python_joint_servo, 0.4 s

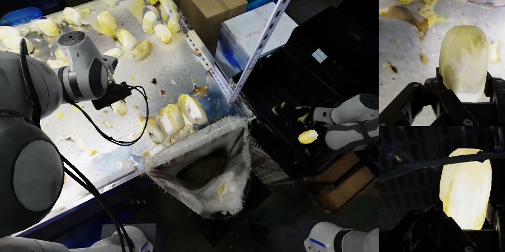R joints -22 31 6 -142 -26 173 -104, 439 -450 -57, 1 0 -100, -91 -42 -1, 53. L joints 4 13 3 -129 -2 142 -20, 536 431 117, -1 -1 -100, -49 87 0, 49. Camera 132 140 830, 38 -1 -92, -2 -100 0
right.servo_j([-0.377, 0.538, 0.098, -2.479, -0.457, 3.015, -1.822])
right.gripper.move(0.053)
left.servo_j([0.068, 0.232, 0.054, -2.253, -0.029, 2.475, -0.350])
left.gripper.move(0.049)

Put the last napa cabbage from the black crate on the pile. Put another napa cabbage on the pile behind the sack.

right.servo_j([-0.420, 0.351, 0.220, -2.564, -0.322, 2.902, -1.745])
right.gripper.move(0.013)
left.servo_j([0.007, 0.133, 0.020, -2.353, -0.014, 2.478, -0.439])
left.gripper.move(0.009)
